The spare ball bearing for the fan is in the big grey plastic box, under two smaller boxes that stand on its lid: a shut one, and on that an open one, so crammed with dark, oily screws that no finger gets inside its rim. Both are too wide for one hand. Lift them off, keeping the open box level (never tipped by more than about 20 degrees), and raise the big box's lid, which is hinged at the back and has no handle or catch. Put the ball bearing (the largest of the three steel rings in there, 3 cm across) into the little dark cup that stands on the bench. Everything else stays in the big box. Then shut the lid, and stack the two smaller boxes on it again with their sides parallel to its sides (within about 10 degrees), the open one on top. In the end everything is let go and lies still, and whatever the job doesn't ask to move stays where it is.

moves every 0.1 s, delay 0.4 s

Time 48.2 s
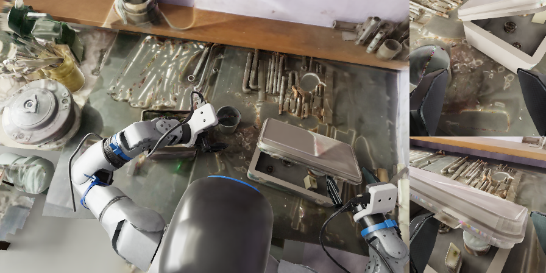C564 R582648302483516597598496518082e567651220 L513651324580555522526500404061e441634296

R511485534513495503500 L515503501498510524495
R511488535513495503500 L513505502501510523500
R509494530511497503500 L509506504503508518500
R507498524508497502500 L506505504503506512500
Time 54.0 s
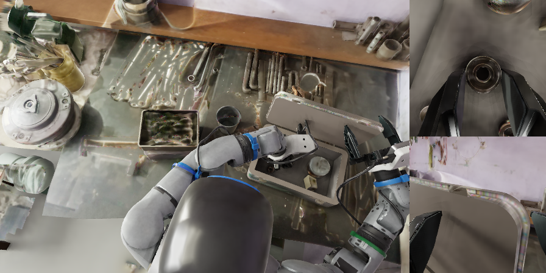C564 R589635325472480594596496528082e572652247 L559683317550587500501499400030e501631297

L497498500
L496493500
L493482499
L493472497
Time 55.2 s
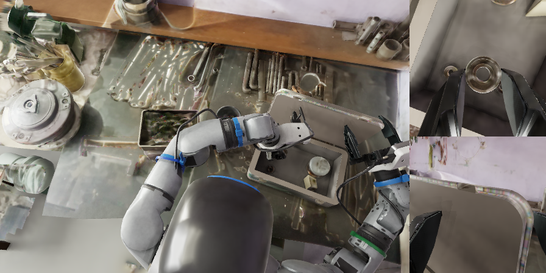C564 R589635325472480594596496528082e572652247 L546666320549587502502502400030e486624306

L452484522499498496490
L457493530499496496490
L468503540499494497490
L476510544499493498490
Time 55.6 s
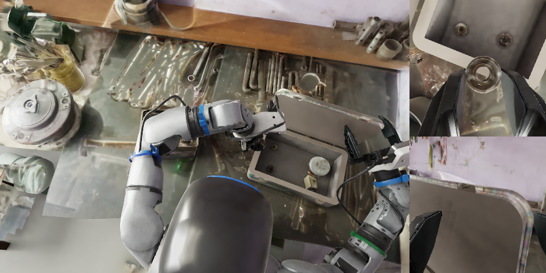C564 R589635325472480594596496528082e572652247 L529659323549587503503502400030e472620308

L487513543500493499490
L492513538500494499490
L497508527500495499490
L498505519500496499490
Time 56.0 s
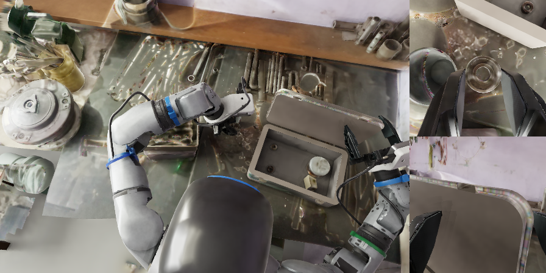C564 R589635325472480594596496528082e572652247 L516659336552586505509500400030e462619308

L499501509
L499500504
hold
hold
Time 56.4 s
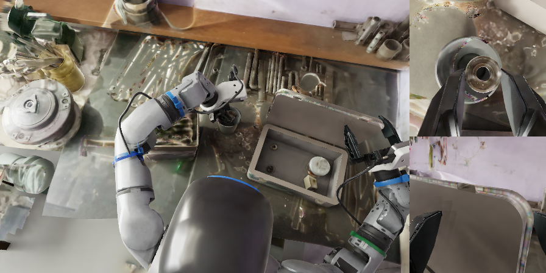C564 R589635325472480594596496528082e572652247 L515663345551585507514500401030e465621308

hold
hold
hold
hold
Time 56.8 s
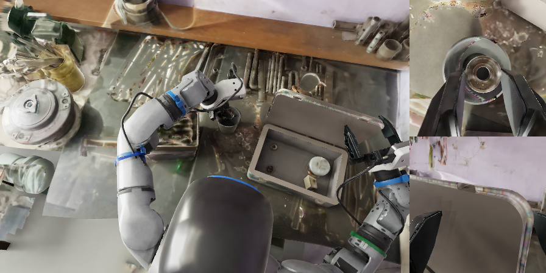C564 R589635325472480594596496528082e572652247 L515663345551585507514500401030e466621308

hold
hold
hold
hold
R497502496498500499500 L500503500500500503490
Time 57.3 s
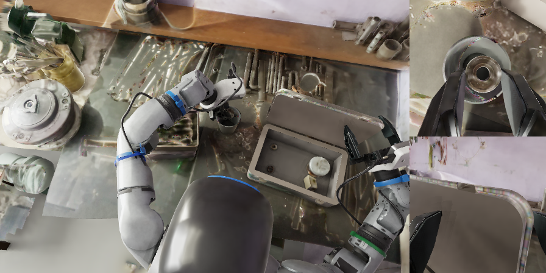C564 R589635325472480594596496528082e572652247 L515663346552585507515500401030e466621308

R495504491496500499500 L501507501499500505490
R491507481493500498500 L501514502499499509490
R489508473491500497500 L502518503499500511490
R490510468490500496500 L502520503499500508490
R491512467490500496500 L500521504500499506490
R499515466489500496500 L501519503
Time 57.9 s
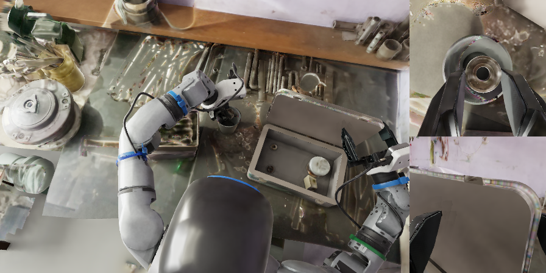C564 R587638322472485595596497528082e572653242 L516665346548587506515499401030e468622309

R505517465489500496500 L503518501
R509521466489499496500 L502512501501500501509
R510524468489499496500 L501507500
R511527472489499495500 L500503500501501501514
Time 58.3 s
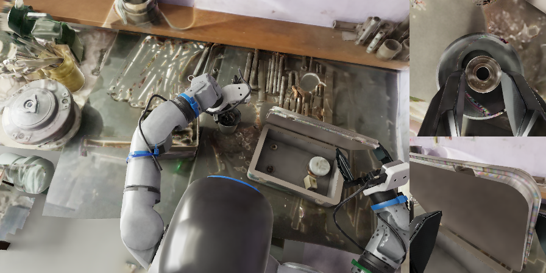C564 R585644311472500596596497528082e571653231 L517672346542591505515498401030e473624309

R511531475489499494500 L500502500500501501507
R508532479490500495500 L500502499500501501506
R506533482491500496500 L499503499500500501506
R502530483493500498500 L498496499500500501506
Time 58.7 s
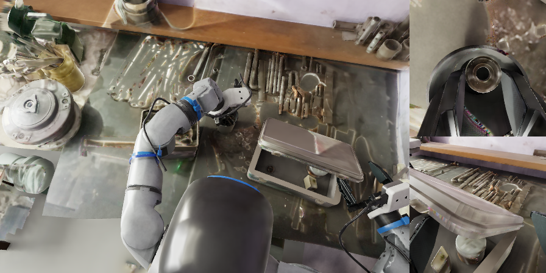C564 R587653300469514594595498531082e570651223 L517674347542591506515499401030e474625309

R501526483496501499500 L496490499500500501506
R500519481 L494479499499500501505
R500513480 L494469498
R502506477 L495470498
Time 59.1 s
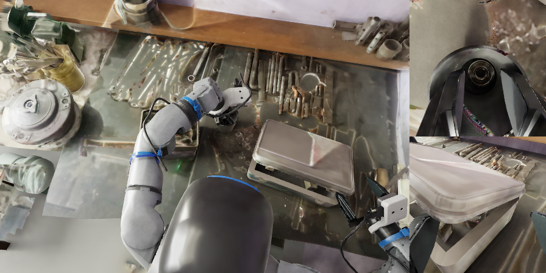C564 R588663294468525592594496534082e568651220 L517674347542591506515500401031e474625309

R504500476 L496476498
R505496480 L499487498
R504495484 L500493499
R504496490 L500497500
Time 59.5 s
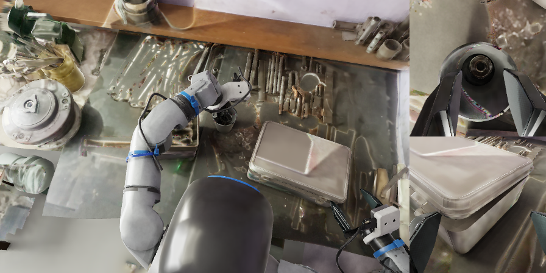C564 R587668288468526591594497534082e566651217 L515666347541591507516500401036e473621309

R503497493 L500497500
R502499495 L500497500
R503499496 L501497500
R502500496 L501498500
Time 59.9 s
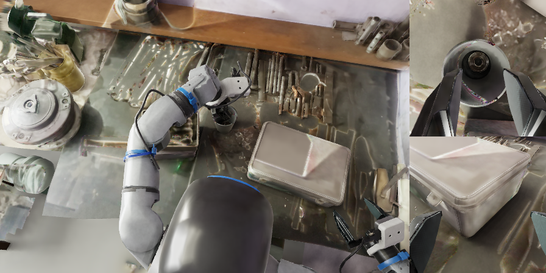C564 R588667283469526591594497533082e564651214 L514663346540591505515499401036e472619308

R502500496
R502500497
R501499498
hold
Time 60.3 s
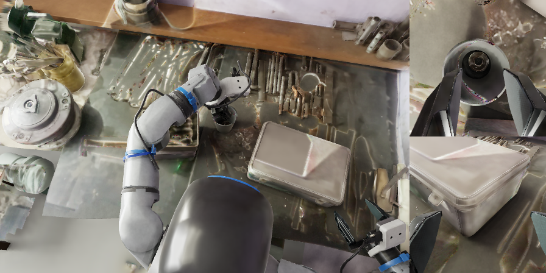C564 R588667283469526591594496533082e564650214 L514663347541591506515499401036e472618308

hold
hold
hold
hold
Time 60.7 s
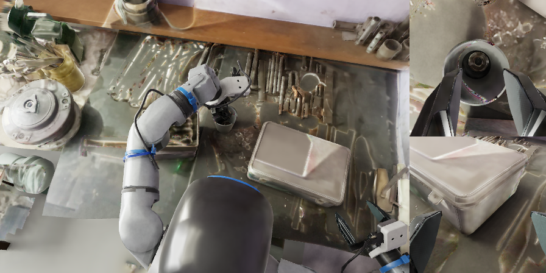C564 R588666282470526592595496532082e564650214 L514663346541591506515499401036e472618308

R496495502499498500500 L501499500501497498500
R492489504498496499500 L502497501502495496500
R479477511496491498500 L504495501502490493500
R468468518494488497500 L505495501503487490500
R455467525493486498500 L506494500504486488505
R447470530493486498500 L506492499505486488505
